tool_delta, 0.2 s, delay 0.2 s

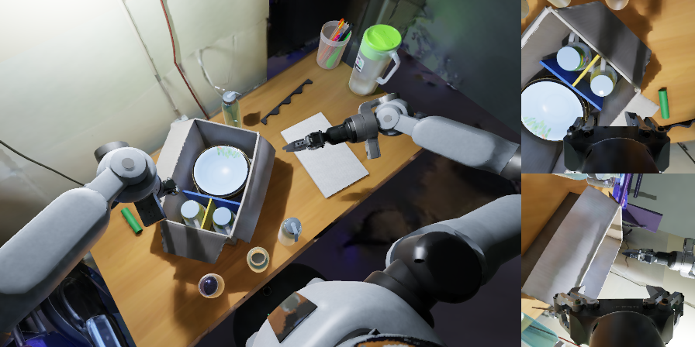R 67 670 354, -94 28 -18, -19 -89 -40, 102. L -260 723 233, -7 98 18, -89 2 -46, 43. Camera 963, 0 92 39, 100 0 0

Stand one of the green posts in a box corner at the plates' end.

R500500500500500500501 L474556508497497492499
